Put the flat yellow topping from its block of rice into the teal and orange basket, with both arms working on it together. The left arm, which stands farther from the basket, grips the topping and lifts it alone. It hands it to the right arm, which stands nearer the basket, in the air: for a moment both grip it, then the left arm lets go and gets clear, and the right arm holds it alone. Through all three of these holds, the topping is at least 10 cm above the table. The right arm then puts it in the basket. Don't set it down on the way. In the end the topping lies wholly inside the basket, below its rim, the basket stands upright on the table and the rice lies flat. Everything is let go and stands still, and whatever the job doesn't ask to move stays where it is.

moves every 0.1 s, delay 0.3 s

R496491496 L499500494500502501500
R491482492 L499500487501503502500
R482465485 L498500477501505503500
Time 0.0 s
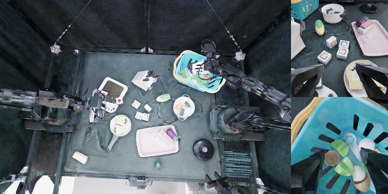C574 R570705348471581551596521521053 L461702289583556496505500600052

R475451481502498501500 L499497472501506504500
R464451471504493502500 L500494464501507504500
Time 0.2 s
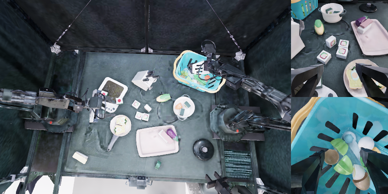C574 R570705347472582550596520520053 L460703288583556496506499600052

R456456463505488502500 L501492459500508504500
R448470455507482503500 L500492453500508504500
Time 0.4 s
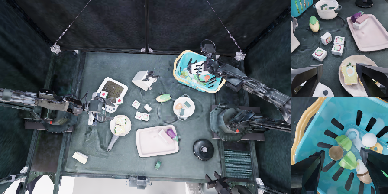C574 R567700344473582550596520519053 L459704284580560493510498599052

R445481452508479504500 L499494451499507505500
R444489450508478505500 L495497451500507506500
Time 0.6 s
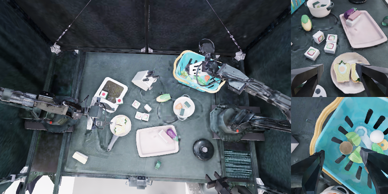C574 R561692339470581550595521523053 L458704277577563490515497599052

R443491450508477505500 L491498452500506506500
R443493450508477505500 L484502456500505506500
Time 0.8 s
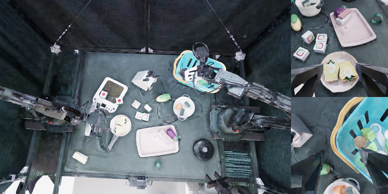C574 R552689331464580549592521533053 L457704269574565486520498598052

R442491449508477505500 L478505458501505506500
R442491449508477505500 L471509466501505505500
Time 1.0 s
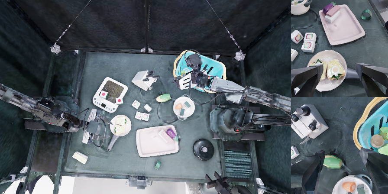C574 R542688323456576547586521546053 L455704261571569483525498597052

R441491448508477505500 L466511471501505505500
R442492447508477506500 L462515478501505505500
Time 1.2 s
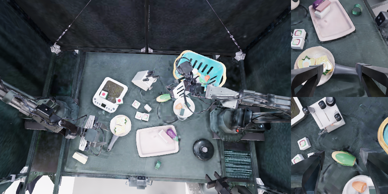C574 R532688315449574544579520558053 L451705254567572482528499596052

R442491447508477506500 L459518483502505506500
R442490446507477506500 L459518485502506505500
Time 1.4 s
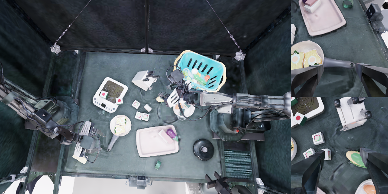C574 R525688308443572540572519567053 L447706249564574480530499595052

R442490446507477506500 L458518485502506505500
R442490445507477506500 L458518485502507505500
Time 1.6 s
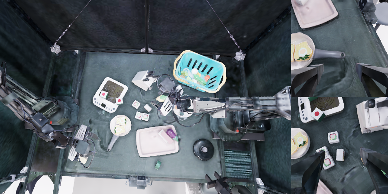C574 R512688298435568534559516579053 L439710244560577479534500594052

R443489445507477506500 L458519486502508504500
R443489444506477506500 L462518487502508504500
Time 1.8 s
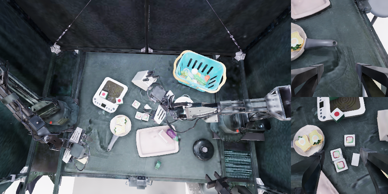C574 R502688289430566527547514587053 L431713242557579478537500593052

R443488444505477506500 L465517489502507503500
R444487444504478507500 L472514491502506503500
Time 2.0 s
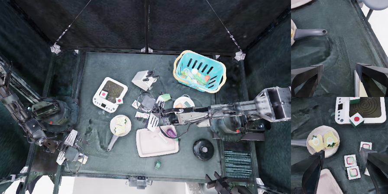C574 R492688281426564520534510594053 L424716239553581476541500591052

R445485445503479507500 L476512493502505502500
R451485451502482506500 L484509496502503501500
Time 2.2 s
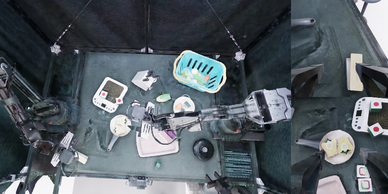C574 R481689272422562512519506598053 L417719236550583474546501589052

R458484457501485506500 L488506497502502501500
R468483467500489505500 L494503500
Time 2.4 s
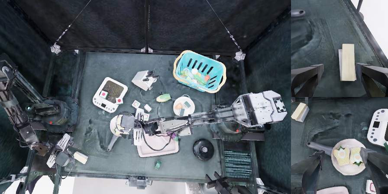C574 R471689263420561503505501600053 L411721235547584472549501587052

R475483473499492504500
R485481483498495504500
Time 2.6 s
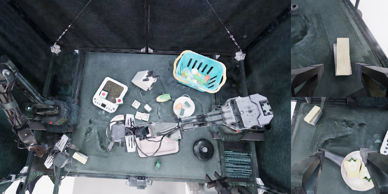C574 R463689256420559495493498600053 L408723234546585472551500586052

R492481491498498504500
R496481495498499504500
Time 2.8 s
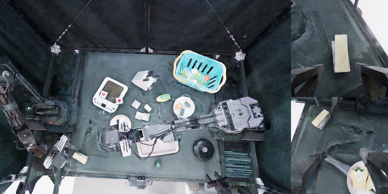C574 R458690252420559492487497599053 L407724234545585473552500585052

R497481496499500504500
R497481496499500504500
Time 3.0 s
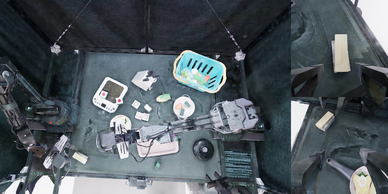C574 R455690249420559489484497599053 L407724234545585473552500585052

R497481496499500504500
R498484497499500503500
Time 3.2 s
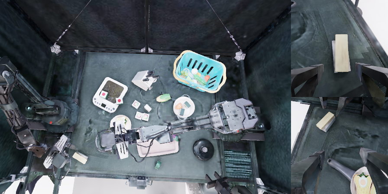C574 R455690249420559488483497599053 L407724234545585473552500586052

R499486498
R500490499
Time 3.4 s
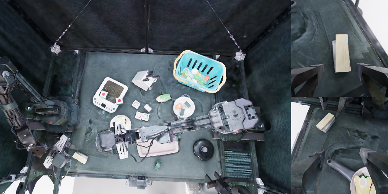C574 R455689248420558488484497599053 L407724234545585473551500586052

R500491500
R500494500
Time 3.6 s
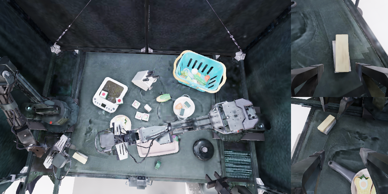C574 R454688248419558488483497599053 L407723234545585473551500586052

R500497501
hold
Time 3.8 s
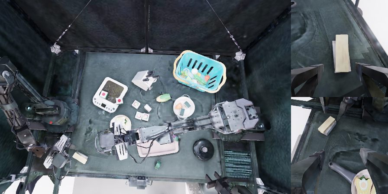C574 R454687248419557488484497599053 L407723234545585473551500586052

hold
hold
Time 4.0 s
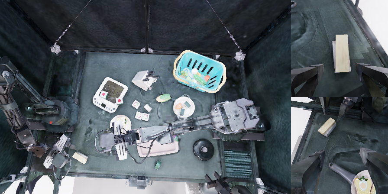C574 R454686248418556488484497599053 L407723234545585473551500586052

hold
L503504497
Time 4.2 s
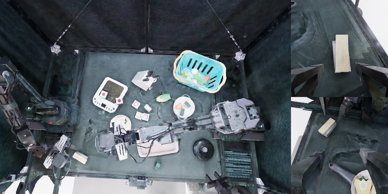C574 R454685248418556488484497599053 L407723234545585473551500586052

L505508495499500499500
L505509494
L505509496
L504509498
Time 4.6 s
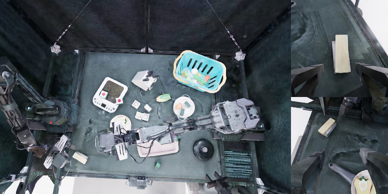C574 R454685248418556488484497599053 L408724234546585473552500586052

L503509500
L503509501
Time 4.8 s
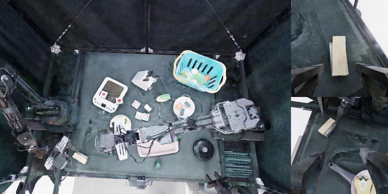C574 R454685248418556488484497599053 L408726232546584472552500585052

L502509502
L502507503501500500493
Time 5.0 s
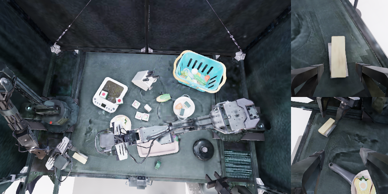C574 R454685248418556488484497599053 L408727232546584472552500585052

L502504504501500500493
L502503504
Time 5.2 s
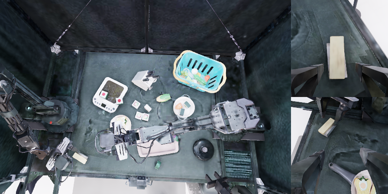C574 R454685248418556488484497599053 L409728231546584471552501585052

L502502504
L502502504
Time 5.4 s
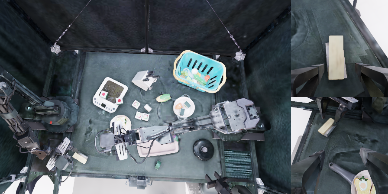C574 R454685248418556488484497599053 L409729231546584471553501585048

L502502504
L501502503500499500493
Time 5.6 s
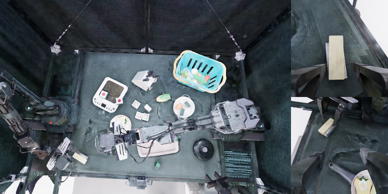C574 R454685248418556488484497599053 L409729231546584471553501585046

L500501501500500500493
hold
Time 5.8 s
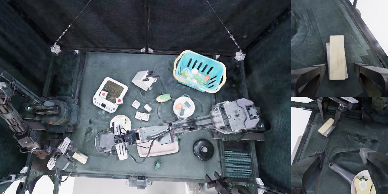C574 R454685248418556488484497599053 L409729231546584471553500585046

hold
hold
